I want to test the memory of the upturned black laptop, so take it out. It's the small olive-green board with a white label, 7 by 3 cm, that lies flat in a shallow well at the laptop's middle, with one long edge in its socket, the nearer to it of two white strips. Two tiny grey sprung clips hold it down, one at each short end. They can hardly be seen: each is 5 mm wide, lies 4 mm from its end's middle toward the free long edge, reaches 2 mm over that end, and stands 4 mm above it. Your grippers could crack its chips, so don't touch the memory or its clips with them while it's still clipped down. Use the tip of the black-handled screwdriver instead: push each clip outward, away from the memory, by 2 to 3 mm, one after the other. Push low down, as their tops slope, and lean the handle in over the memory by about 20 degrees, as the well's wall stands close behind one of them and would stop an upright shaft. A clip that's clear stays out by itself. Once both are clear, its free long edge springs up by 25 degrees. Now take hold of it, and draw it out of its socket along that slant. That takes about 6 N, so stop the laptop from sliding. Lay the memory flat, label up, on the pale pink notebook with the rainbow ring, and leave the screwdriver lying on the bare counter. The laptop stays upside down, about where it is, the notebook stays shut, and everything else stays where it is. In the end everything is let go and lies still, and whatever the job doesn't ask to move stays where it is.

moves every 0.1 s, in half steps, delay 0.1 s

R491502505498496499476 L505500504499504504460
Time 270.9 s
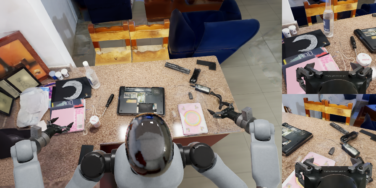C560 R608742371459557571587501550102e623708230 L383745351523561576596500471102e399709210

R480504510498494499476 L507500508500508510460
R454508523496486495482e534460531 L518500519500518520460e473446509
R435512531495482494495e549448548 L524500524499524527476e463430515
R410516541493472492500 L537502531497532536488
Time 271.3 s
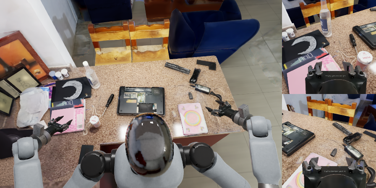C560 R600743375455559567583499556079e629704237 L386745354523564573591512461053e394703213

R396518549493468492500 L537502537498538542495
R388518553493466492500 L544500542498544542500
R388518553495464494500e560464635 L542502540497544540500
R390520554496464495500e549464642 L542500540497544540500
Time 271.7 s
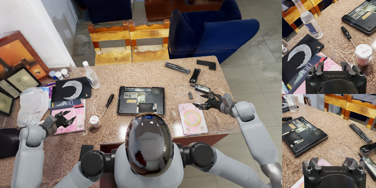C560 R582746384446564555570498572079e640698255 L392746361523571566573533440049e385696221

R391526549495466496500 L543500539498546539500
R389528545495466496500 L543500539499548534500e449510579
R388532543497466498500 L542502540498550532500e451518586
R389536538497466498500 L538502542498550529500
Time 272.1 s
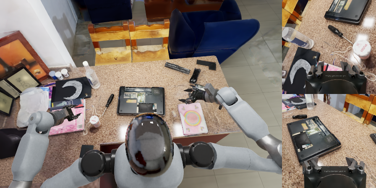C560 R556751395435566537548498588079e646693288 L401746369523580556532548418048e373694238

R390542534497468498500 L536506538498550529500
R390546528497468498500 L533506539498552529500
R390552521497468498500 L535508537499552527500
R392554515498470499500 L533510539498552526500
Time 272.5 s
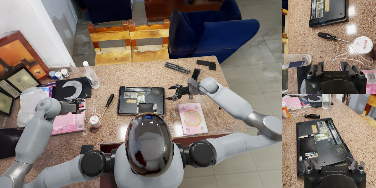C560 R534760400429568520526499597079e641691316 L409748377525585545489549414048e366693257

R393556513497470500500e442488624 L531512535498552526500
R409550510497474500500e441486609 L532514537499552524500
R426542514500480500500 L530516533499552524500
R451526510500488500500 L531518535499552524500
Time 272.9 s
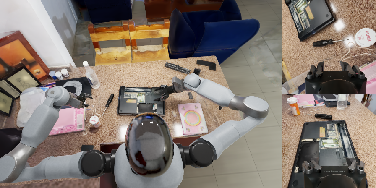C560 R514768403426567506508500600079e632690336 L416751384524591535448542426048e363692275

R469522504499492502500 L530522533497552523500
R488512503 L530526530496554522500
R496508502e490482513 L528528529496554522500
R500502500e493476509 L529532528497554520500e514474579
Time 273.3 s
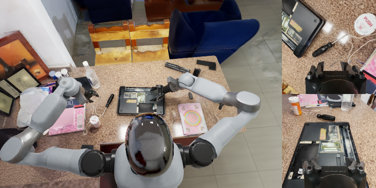C560 R510771403425566503505501600079e628690342 L423756390520595524417530452048e364690293

L529534528495554519500e518468578
L525532527493554515500
L529532528498548516500
L534526519497530508500
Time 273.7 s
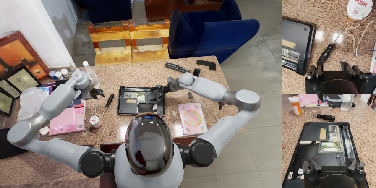C560 R510771403425566503505500600079e627688343 L429762395516597515403519483048e368684306

L503506502496516499500e581250530
L483508512495528504500e675178562
Re495486506 L472518519493546509500e738196591
Re494484505 L456516521493552515500e734264590
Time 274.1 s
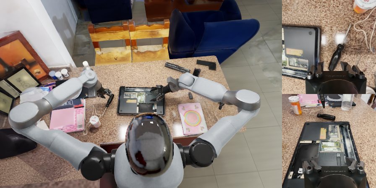C560 R510771403425566503505501600079e627687343 L442768397521597509402521504048e384656320

L445508525494554518500e705338581
L450498522493546515500e660398561
L465496516494534511500e611446543
L480496512498512506500
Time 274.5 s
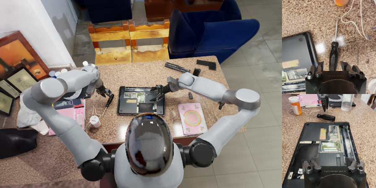C560 R510771403425567503504500600079e627686344 L438770400516599501405515529048e406636331

L491500505
hold
hold
hold
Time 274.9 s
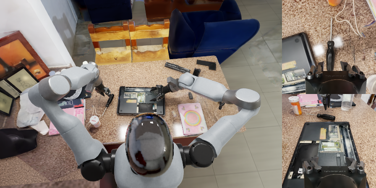C560 R510771403425567503505500600079e627686344 L436769401515599500406514531048e412634333

hold
L503510500496502502500
L507522498493504502500
L512536497489506504500e560512547
L514546495485506506500e587516560
L508542499488506506500
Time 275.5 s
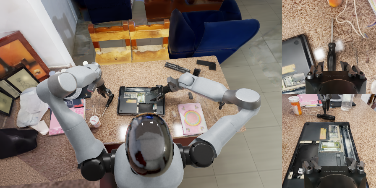C560 R510771403425567503505500600079e626686344 L438775400513599493407514533048e418636338

L500534500495502504500
L499526502e528510519
L503524500e532508517
L500514500499500502460
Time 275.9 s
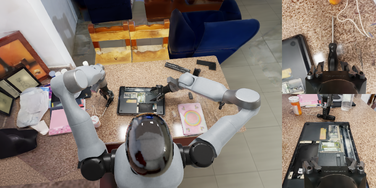C560 R510771403425567503505500600079e626686344 L439782399511599489407514534048e427639345

L498504499500500500460
L500498503500500500462
L500498503500500500467
L499500502500500500467
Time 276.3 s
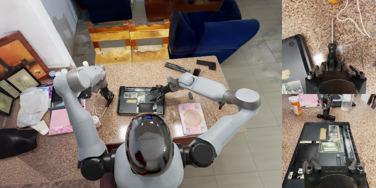C560 R510771403425567503505500600079e626686344 L439783399510599489407514534033e428639346

L500500500500500500467
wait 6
L503488500501500498490
L504476498504500498490
L508452499507500498490
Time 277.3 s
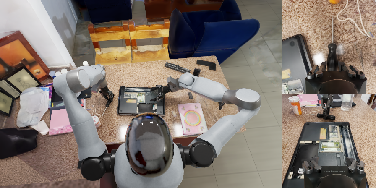C560 R510771403425567503505500600079e626686344 L439781399511599489407514534033e428638345

L510438497510498497490
L508446499508498496490
L504464495e511472476
L501486496e515486491
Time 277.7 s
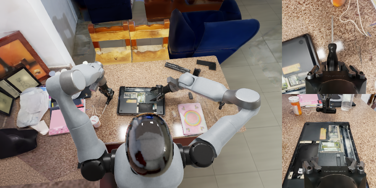C560 R510771403425567503505500600079e626686344 L441770399513599494407515534033e428631338

L499494502
hold
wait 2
L506494499502504497490
L513488500505508494490
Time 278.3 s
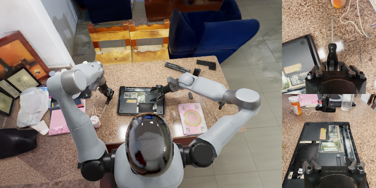C560 R510771403425567503505500600079e626686344 L441770399513599495407514535033e429630337

L530476498505518486490
L543464493506526479490
L558450494510534470490
L566444493516538467490e467486467
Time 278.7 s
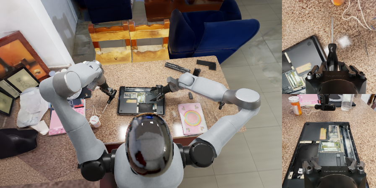C560 R510771403425567503505500600079e626686344 L449763398526596496418525552033e422628333

L570442491520540465490e470488467
L567446489520540468490
L567452489523538467490
L571454490524538466490
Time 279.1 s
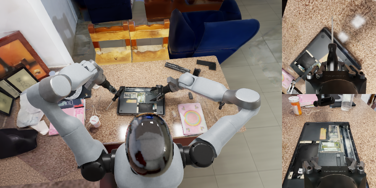C560 R510771403425567503505500600079e626686344 L461753396546589499440531574033e415627327

L570460488524536466490
L569464490529536466490
L570470488531534466490
L571474487533530467490
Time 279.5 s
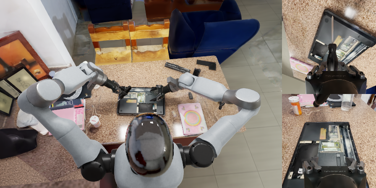C560 R510771403425567503505500600079e626686344 L476744395568573501474523594033e404632325

L570480488535528469490
L571482487536528467490e459550511
L568488487536528467490e458558518
L570490488539526467490
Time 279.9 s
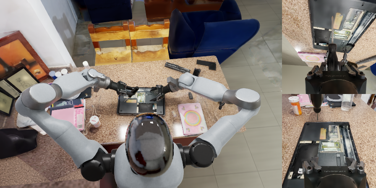C560 R510771403425567503505500600079e626686344 L490741392583555502497501600033e397641327

L567492489539520469490
L563494488536516470490e466572521
L551500489528512476490e462576516
L539502495523508480490
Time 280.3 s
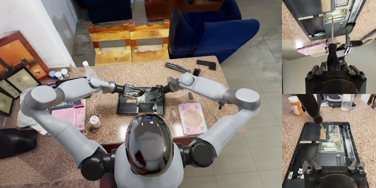C560 R510771403425567503505500600079e626686344 L501740391592539503506477597033e392652331

L525508497514506488490
L511522499506502495490e481550505
L505522504e471554498
L501518506
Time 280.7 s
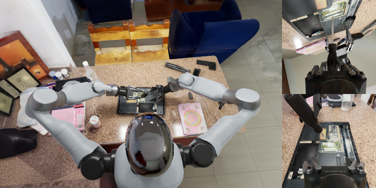C560 R510771403425567503505500600079e626686344 L505744389594533503508468594033e388661333

L501508506
L502500504e494514498
L502496504e492510497
hold
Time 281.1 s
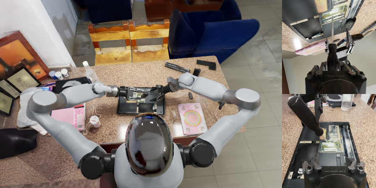C560 R510771403425567503505500600079e626686344 L505746390595532503508467594033e386666333

hold
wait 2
L498500509
L497504518
L495508526e490536503
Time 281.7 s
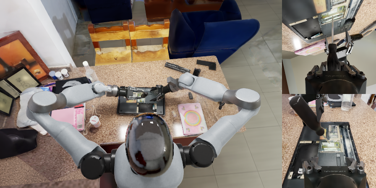C560 R510771403425567503505500600079e626686344 L505746392595532504507467594033e386668333

L494508531e486548502
L493506532
L496504528
L500506520e493532502
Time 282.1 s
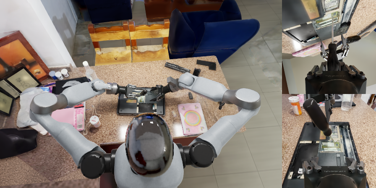C560 R510771403425567503505500600079e626686344 L504747397595532504507467594033e384674334

L501504516e490540497
L500500510
L499500504
hold
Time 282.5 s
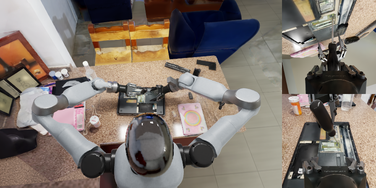C560 R510771403425567503505500600079e626686344 L504748399595532504507467594033e384678334

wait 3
L500500503
L501502506
L501500508e494524498
L502500507e491530495
L499500507
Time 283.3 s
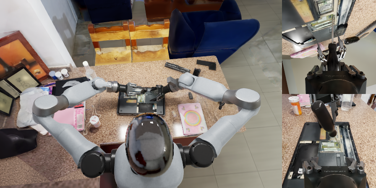C560 R510771403425567503505500600079e626686344 L504748400595532503508467594033e383680334

L498500509
L499500507
L499500504e497512498
Le497512498
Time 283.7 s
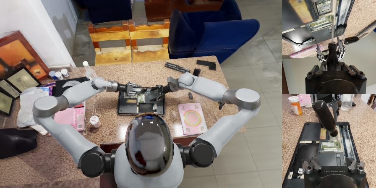C560 R510771403425567503505500600079e626686344 L504748400595532503508467594033e383682334

hold
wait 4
L500498503
hold
hold
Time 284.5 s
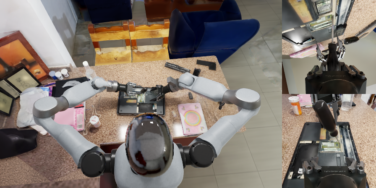C560 R510771403425567503505500600079e626686344 L504748401595532503508467594033e382684333

L500490497e490512490
L501480493497498500490e487512485
L504476498488496499490
L513478500478494498490
